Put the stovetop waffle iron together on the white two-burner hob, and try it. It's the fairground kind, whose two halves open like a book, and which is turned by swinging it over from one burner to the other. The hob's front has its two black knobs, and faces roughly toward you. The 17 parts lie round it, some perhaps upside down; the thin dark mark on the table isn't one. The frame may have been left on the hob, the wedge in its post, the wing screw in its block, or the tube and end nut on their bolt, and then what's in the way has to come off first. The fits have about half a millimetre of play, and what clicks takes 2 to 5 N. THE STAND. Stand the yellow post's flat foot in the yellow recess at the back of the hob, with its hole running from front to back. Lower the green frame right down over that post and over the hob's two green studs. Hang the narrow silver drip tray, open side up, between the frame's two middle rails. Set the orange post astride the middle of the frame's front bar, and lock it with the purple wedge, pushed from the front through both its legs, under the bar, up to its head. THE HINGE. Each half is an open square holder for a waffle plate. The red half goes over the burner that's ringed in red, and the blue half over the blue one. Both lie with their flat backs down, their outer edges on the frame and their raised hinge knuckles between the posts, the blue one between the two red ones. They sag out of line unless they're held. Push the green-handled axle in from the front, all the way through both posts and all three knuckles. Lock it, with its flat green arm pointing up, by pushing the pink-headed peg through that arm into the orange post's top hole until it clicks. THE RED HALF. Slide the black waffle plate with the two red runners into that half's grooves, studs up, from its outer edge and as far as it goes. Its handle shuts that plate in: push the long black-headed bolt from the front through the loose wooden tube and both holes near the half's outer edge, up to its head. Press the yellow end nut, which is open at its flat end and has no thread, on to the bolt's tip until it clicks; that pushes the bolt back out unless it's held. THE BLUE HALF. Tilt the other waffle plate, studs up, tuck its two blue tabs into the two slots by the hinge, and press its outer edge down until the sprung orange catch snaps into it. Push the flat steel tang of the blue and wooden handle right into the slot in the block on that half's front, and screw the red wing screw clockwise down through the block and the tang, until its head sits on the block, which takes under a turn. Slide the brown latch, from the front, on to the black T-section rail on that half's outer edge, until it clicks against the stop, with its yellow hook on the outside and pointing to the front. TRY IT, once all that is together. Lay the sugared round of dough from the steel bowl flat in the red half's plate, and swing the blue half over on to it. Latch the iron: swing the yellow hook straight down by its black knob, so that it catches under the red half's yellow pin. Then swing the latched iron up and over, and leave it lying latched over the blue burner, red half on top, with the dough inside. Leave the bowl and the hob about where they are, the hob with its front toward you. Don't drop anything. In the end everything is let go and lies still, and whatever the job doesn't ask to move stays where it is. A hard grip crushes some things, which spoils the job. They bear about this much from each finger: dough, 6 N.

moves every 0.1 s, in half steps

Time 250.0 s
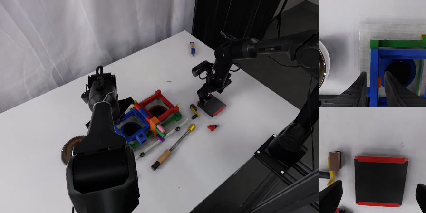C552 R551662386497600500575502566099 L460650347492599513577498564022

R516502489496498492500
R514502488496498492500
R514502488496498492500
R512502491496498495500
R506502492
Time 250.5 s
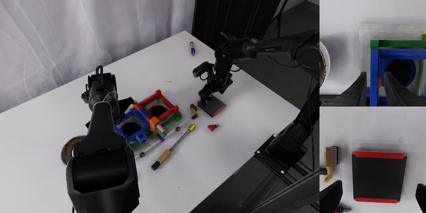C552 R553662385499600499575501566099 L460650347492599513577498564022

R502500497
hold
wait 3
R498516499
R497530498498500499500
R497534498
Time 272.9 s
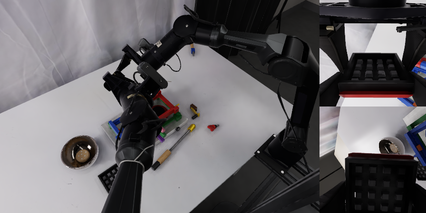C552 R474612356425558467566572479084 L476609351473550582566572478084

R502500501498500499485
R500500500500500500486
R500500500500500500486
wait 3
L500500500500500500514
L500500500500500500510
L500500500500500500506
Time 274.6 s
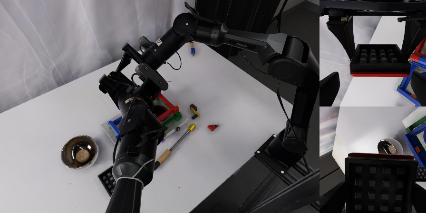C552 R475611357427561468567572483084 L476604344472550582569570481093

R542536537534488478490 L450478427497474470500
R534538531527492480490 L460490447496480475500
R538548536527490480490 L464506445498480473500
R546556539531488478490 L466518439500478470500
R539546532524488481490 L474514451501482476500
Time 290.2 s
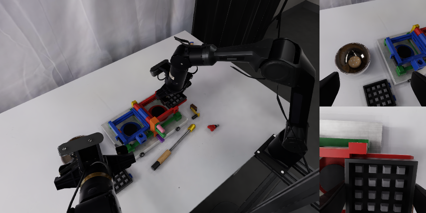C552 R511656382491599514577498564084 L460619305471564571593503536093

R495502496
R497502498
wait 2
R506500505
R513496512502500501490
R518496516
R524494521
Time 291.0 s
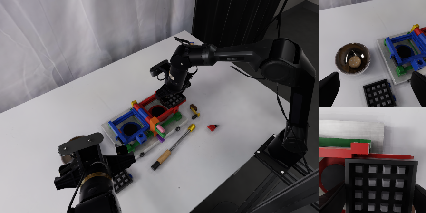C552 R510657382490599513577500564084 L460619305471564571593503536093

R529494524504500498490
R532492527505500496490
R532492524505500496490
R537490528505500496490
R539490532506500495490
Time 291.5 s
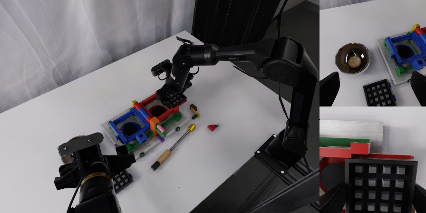C552 R511657382488598513577501563084 L460619305471564571593503536093

R539490532506498495490
R541488536506500495490
R546486539508500493490
R546486539508502493490
R542486537508500493490
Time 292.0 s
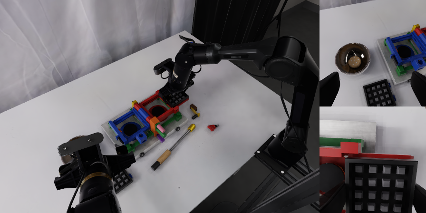C552 R513656384489598514577500564084 L460619305471564571593503536093

R534486528506500495490
R529486522506500495490
R527486520505500496490
R526486519505500496490
R519488514
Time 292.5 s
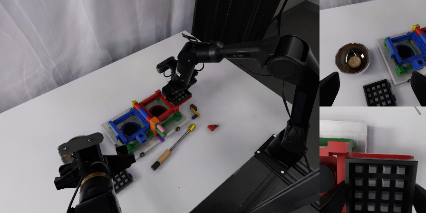C552 R516656386490598516577498564084 L460619305471564571593503536093

R511490508
R506494502
hold
hold
R496502495
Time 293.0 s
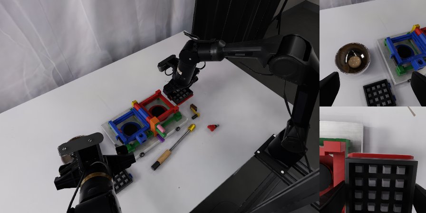C552 R517655387491598517577497564084 L460619305471564571593503536093

R492502491
R490502490
R492502491
R492502494
R494502495
R494502495
R494502495
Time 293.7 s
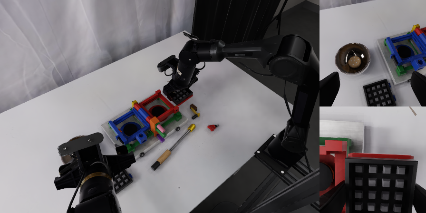C552 R517655386491598517577497564084 L460619305471564571593503536093

R495502496
hold
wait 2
R500500503498500499490
R502502507
R504502505
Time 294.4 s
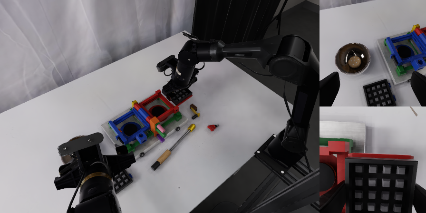C552 R516655386491598517577497563084 L460619305471564571593503536093

R503504502
R503504502
R503504502
R503504502
R503502502
R502502501
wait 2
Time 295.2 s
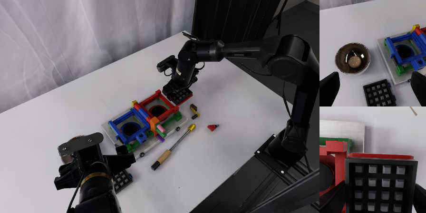C552 R517655386491598516577496564084 L460619305471564571593503536093

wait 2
R495500494
R492500491
R488502489
R486504489
R487506488
R487506488499500502490
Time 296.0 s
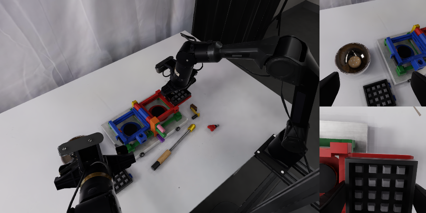C552 R515656386491598516577497564084 L460619305471564571593503536093

R488504489
R487504488
R484502488
R482502487498500503490
R484500485
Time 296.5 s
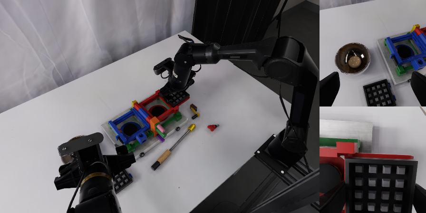C552 R514656384491598515577497564084 L460619305471564571593503536093

R485500486
R484500485
R485500486
R486500485499502502490
R486500485
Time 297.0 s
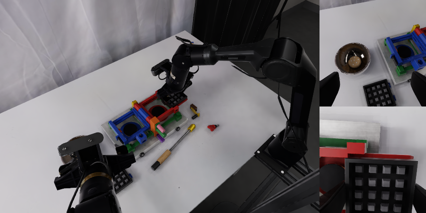C552 R511656382490598514577498564084 L460619305471564571593503536093

R490500487
R492500491
R493500492
R495500494
R495500494
R495500494
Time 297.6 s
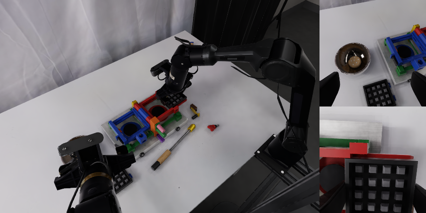C552 R511656382490599514577499563084 L460619305471564571593503536093

R495500494
R495500494
R495500496
hold
hold
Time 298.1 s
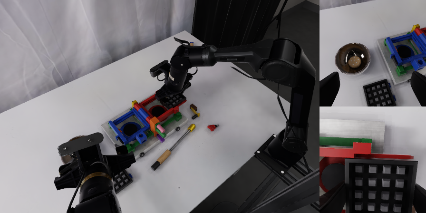C552 R510657381490599514577499563084 L460619305471564571593503536093

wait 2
R492498497
R487498490
R481500486500500503490
R480500483
R479500482
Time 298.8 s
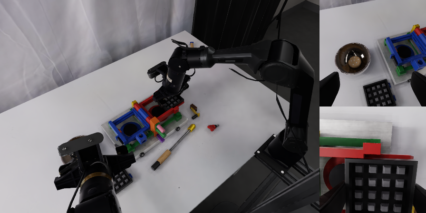C552 R508656379489598514577500563084 L460619305471564571593503536093

R478500483
R479500482
R479500482502500501490
R487498488
R487498490
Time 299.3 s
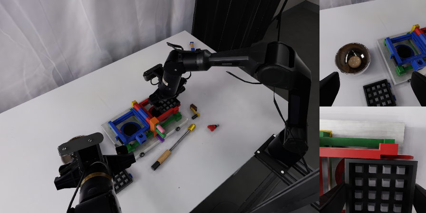C552 R504657376488598514578500563084 L460619305471564571593503536093

R486500489
R484498488
R486498489
R486498489
R486500489
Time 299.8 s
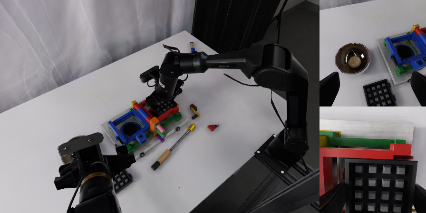C552 R501657373488598514578500563084 L460619305471564571593503536093

R490498493
R495498496
hold
hold
hold
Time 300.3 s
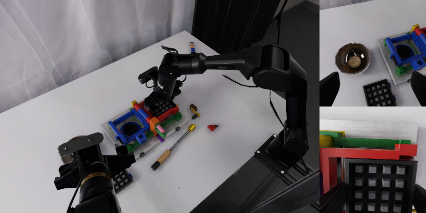C552 R500657373488598514578500563084 L460619305471564571593503536093

R502500501503500500514
R502498501503500500508
hold
R504500505
R504500505
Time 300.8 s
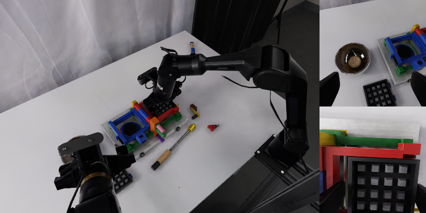C552 R500657372488598515577500564092 L460619305471564571593503536093

R504500505
hold
R503496502494502508500
R504490505485502516500
R504486505478500523500
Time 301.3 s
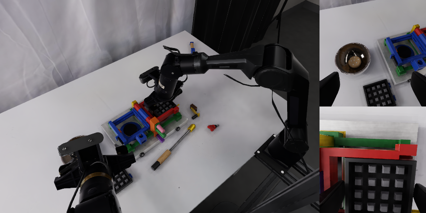C552 R500656373484598512578505563092 L460619305471564571593503536093

R502480501472498527500
R500482497472498527500
R498482496475498526500
R492486491483498520500
R485490486490498513500
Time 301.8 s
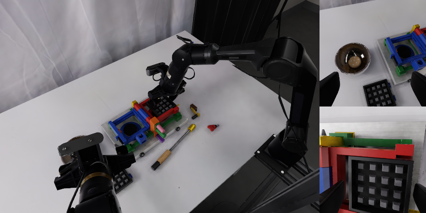C552 R500654373470595497575526561092 L460619305471564571593503536093

R480492483495498506500
R482494481
R480494483
R479496482
R482498484
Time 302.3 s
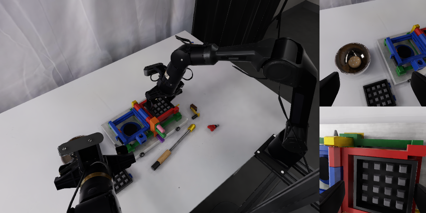C552 R498653371468595496574528561092 L460619305471564571593503536093

R484502485
R484504485
R485504486
R490504490
R492504491
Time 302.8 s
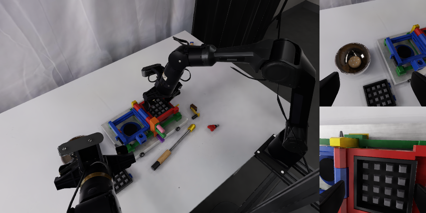C552 R496653369467594496575528560092 L460619305471564571593503536093

R493504492
R493504492
R493504492
R493504492
R495504494
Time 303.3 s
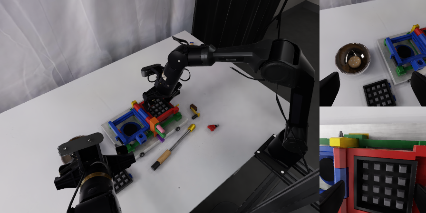C552 R496653369468595496575528560092 L460619305471564571593503536093

R495504494
R495504494
R495502494
R496502495
R496502495
R496502495
R496502495
R496502495
R496502495
R496502495
R496502495
R496502495
R506490502 L511518508492510501460
R517478508 L521534516483520502460
R524462511 L530548523476532505460
R533446512 L540560527472538504480
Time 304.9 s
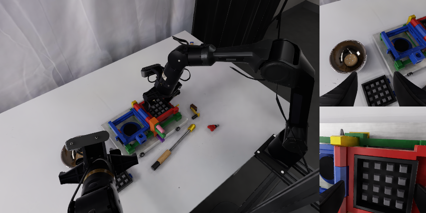C552 R496652369468595495574528562092 L463624307477569568596507526043

R548424516508500506500 L545562526472542504493
R561408518516498512500 L546562525473542502500
R554428521516500509500 L534544515482530501500
R562438524520500510500 L532538511484528501500
R569440524526498512500 L534538511484530501500
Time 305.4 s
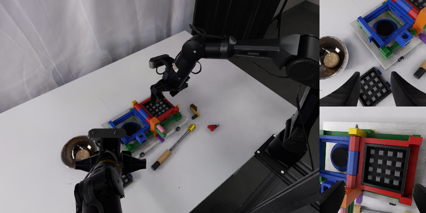C552 R502640367461592499569530566092 L469634311490579561599511502039

R574438525529496512500 L534540511483530500500
R578434526532496514500 L538544509482534501500
R585434524534496515500 L543548510481536498500
R579444522530498513500 L540542507484532498500
R581448518535496514500 L542544507484534498500
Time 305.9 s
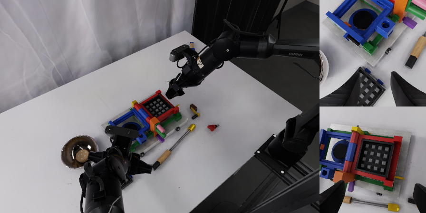C552 R513629367452587511563525574092 L475642314501584554598511481039

R588452516536496515500 L546548505484536498500
R579460514532496511500 L540542503487532498500
R583462512533496512500 L544546501487536498500
R586466509538496513500 L547548500485538496500
R576472512532498511500 L543540500488532496500
